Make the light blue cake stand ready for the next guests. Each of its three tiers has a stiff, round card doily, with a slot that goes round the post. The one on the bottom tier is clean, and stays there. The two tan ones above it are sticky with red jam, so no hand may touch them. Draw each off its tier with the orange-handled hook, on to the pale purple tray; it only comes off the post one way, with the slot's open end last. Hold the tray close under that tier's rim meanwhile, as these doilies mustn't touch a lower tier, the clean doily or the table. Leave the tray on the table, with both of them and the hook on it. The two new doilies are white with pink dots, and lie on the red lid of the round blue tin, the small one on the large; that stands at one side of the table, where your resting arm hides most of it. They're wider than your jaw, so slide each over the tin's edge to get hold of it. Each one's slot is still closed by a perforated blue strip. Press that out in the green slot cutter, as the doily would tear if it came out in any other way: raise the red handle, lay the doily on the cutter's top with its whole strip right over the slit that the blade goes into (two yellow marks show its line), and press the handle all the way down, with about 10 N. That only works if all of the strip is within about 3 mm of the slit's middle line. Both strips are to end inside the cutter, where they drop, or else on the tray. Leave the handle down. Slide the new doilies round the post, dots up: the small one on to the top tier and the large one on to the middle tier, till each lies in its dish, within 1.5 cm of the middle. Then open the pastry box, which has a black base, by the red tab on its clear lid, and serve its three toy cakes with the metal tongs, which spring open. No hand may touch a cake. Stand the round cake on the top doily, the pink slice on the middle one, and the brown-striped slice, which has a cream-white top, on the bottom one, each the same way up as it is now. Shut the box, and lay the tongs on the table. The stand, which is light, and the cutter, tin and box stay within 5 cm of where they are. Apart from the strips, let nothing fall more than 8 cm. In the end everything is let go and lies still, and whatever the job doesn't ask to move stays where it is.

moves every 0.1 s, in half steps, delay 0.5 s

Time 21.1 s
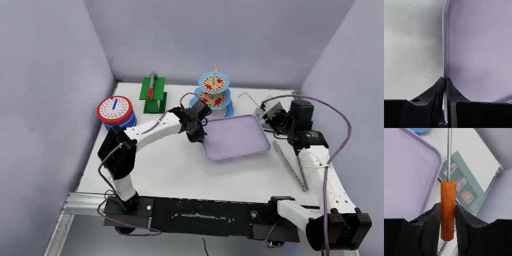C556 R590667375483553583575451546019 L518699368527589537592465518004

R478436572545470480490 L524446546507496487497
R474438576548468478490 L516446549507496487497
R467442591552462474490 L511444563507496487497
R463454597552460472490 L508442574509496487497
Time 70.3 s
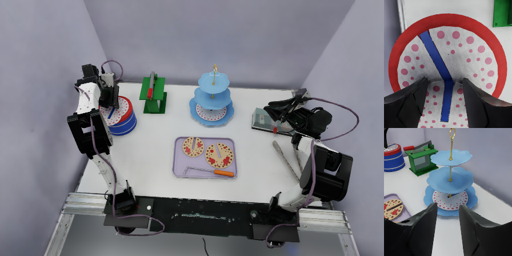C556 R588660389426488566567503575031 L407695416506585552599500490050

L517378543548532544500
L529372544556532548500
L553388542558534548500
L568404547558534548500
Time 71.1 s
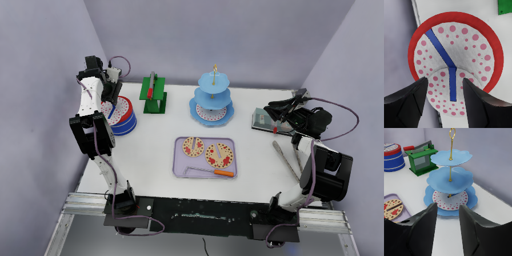C556 R588660389426488566567503575031 L410684414496585552594521473050

L576420552563534541500
L576426550563534539500
L574434548563534537500
L572438549565534535500
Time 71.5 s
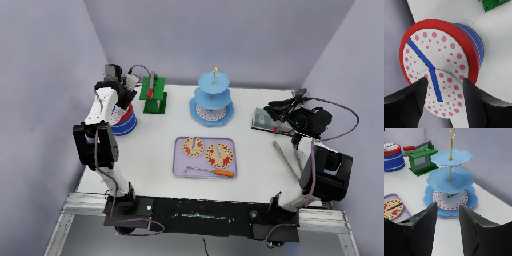C556 R588660389426488566567503575031 L423686411491580560581541458050

L570444547565534533500
L570446545567534531500
L570446545566534529500
L572444545566534529500
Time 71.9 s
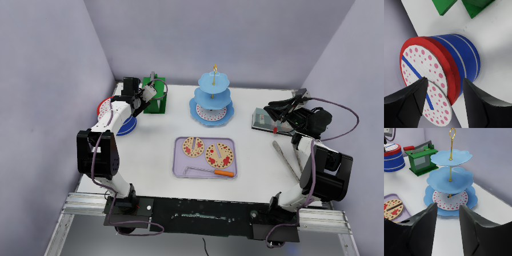C556 R588660389426488566567503575031 L435691409488572569561560448050

L570442553566536527500
L567444561562538525500
L553438562553528516500
L541442563547524510500
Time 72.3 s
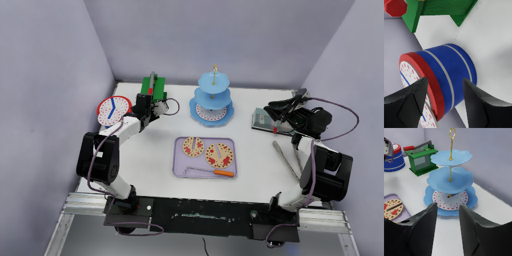C556 R588660389426488566567503575031 L443700406489564576537574444050

L535438561542520505500
L531448558538518501500
L528458550532516500500
L528456548530514498500
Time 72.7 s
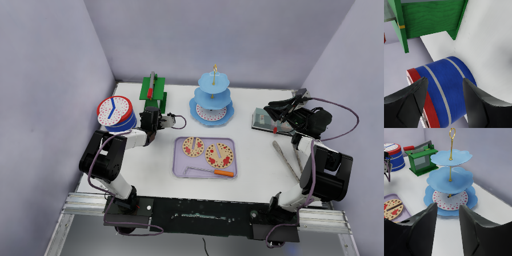C556 R588660389426488566567503575031 L450707406493554584513584448050

L530448546530514494500
L527446544529512492500
L525448542529512492500
L523452542527510492500
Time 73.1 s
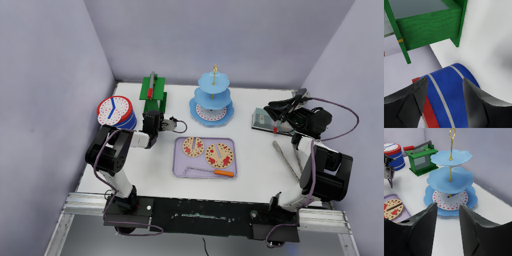C556 R588660389426488566567503575031 L451710409495549587502587451050

L521458542525510492500
L521452540525510490500
L521446540527508488500
L523438540529508488500
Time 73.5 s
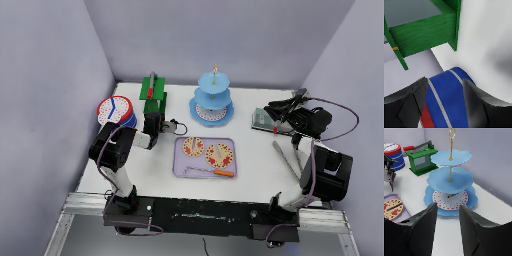C556 R588660389426488566567503575031 L452712410496549587497587451050

L523438540529508488500
L523440538527508488500
L523442538527508486500
L521444536525506488500
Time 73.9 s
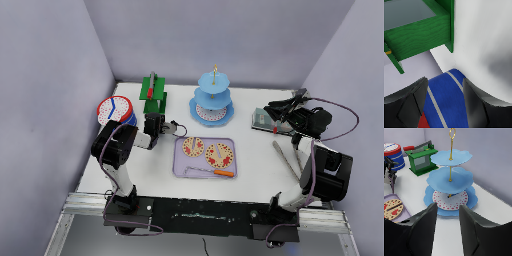C556 R588660389426488566567503575031 L452715411496550587494586450050

L519446533523504490500
L514452527521502492500
L510458523517500493500
L507472515512500495500
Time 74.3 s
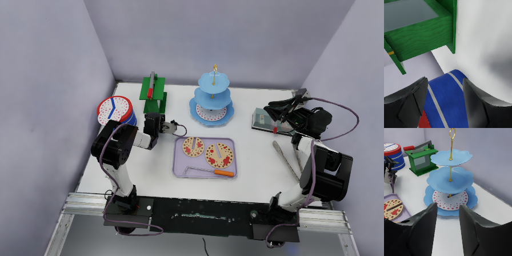C556 R588660389426488566567503575031 L452714411497548587494587451050

L503486508506500498500
hold
L500504498
L500506496
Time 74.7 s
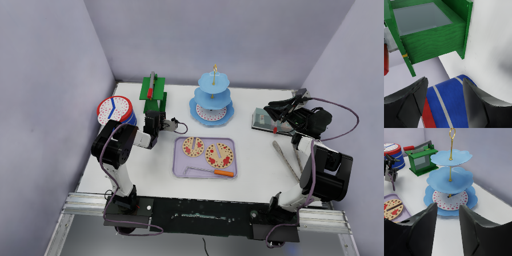C556 R588660389426488566567503575031 L454709415501541591497591459050

L500506496
L498506496
L498506496
L498506496
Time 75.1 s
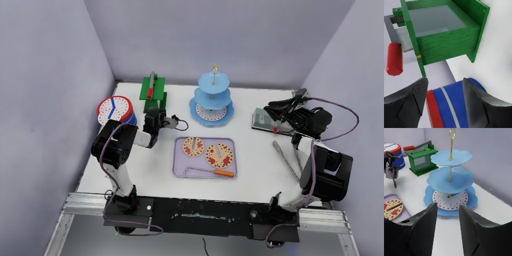C556 R588660389426488566567503575031 L455707416502538593498593462050

L500506496
L498506496
L498506496
L498508504
L501508510494500502500
L500506530494500502500
L502496548
L498484556496500502500
L496480550494500502500
L496466532492502503500
L500456520490502503500
L499446510490502505500
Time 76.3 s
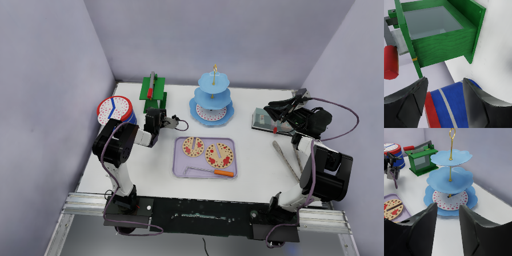C556 R588660389426488566567503575031 L455708418501539592497592461050

L499428508494502502500
L499408514
L499400518
L498386530510502499500
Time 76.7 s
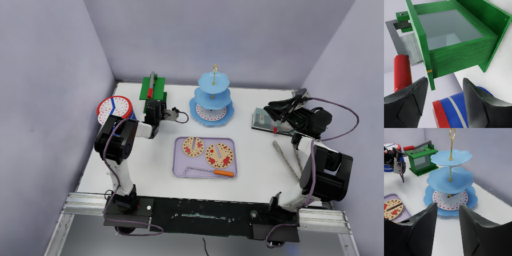C556 R588660389426488566567503575031 L455704426500541591498591459050

L499372538514502499500
L500364546520502496500
L500360548522502496500
L502368548522502496500
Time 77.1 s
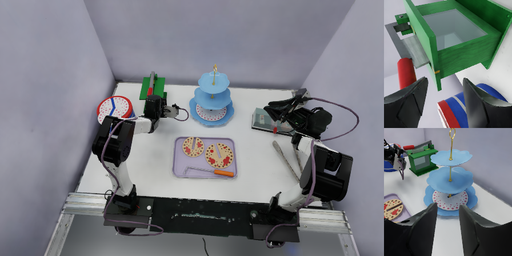C556 R588660389426488566567503575031 L455701427500547588496588453050

L500382546520502498500
L500412532514502501500
L498444520510502501500
L499468510506502502500
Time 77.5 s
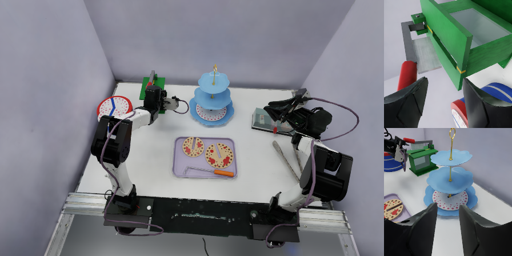C556 R588660389426488566567503575031 L455691432500547588497588453050

L499474508506502502500
L499474508506502502500
L497474508506502502500
L499474508506502502500
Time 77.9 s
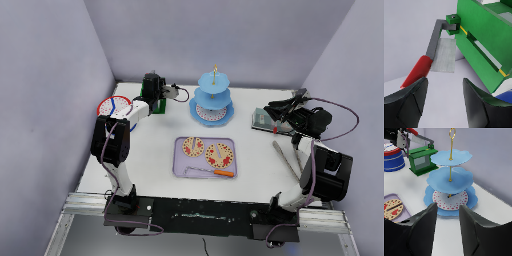C556 R588660389426488566567503575031 L456677438500541591499591459050

L499474508506502502500
L498478506506500502500
L500484504
L500490502
L500492502
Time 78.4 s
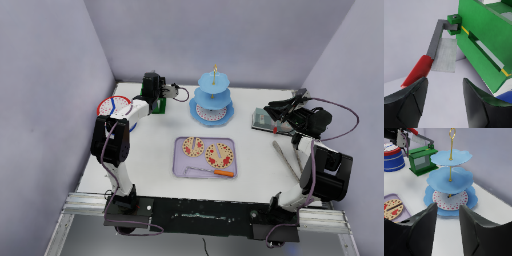C556 R588660389426488566567503575031 L456677438501541591499591459050

L500492502
L500494502
L500494500
L500496500
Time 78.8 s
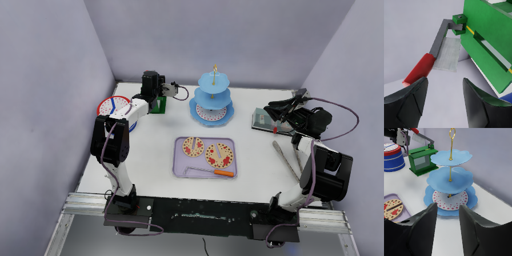C556 R588660389426488566567503575031 L455675438501540592497592460050

L500496500
L502496502
hold
hold
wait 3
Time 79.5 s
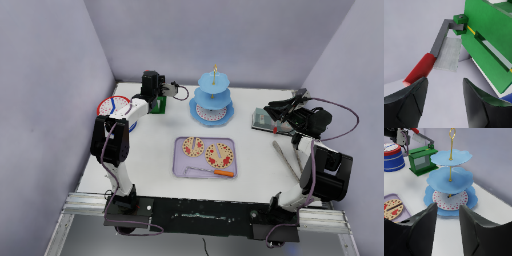C556 R588660389426488566567503575031 L455675439501540592497592461050

L498502478500500500492
L499502458500500500492
L496498428502502500494
L494500400500502500500
L499506410
L489508415502506500500
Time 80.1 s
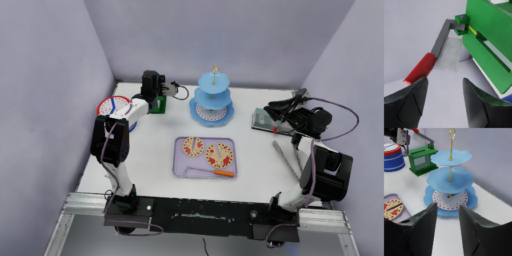C556 R588660389426488566567503575031 L455674439501539592498592461049

L474518418504508502500
L466536420500510504500
L456530423502510504500
L448524428506512502500
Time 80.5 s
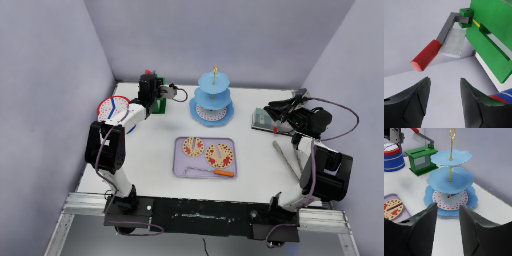C556 R588660389426488566567503575031 L454669430502533595499595468043

L448532424504514502500
L448536422502516502500
L454536423502518502500
L458540423502518502500
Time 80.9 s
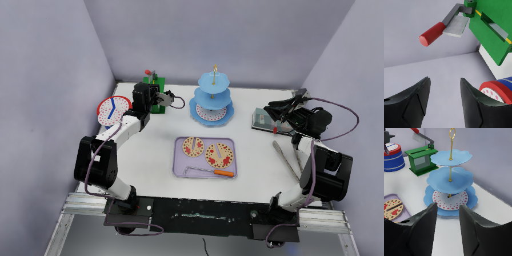C556 R588660389426488566567503575031 L451667420504526596498596474043

L462546423502520502500
L464546425500522500500
L466548426500522500500
L468544428500524498500
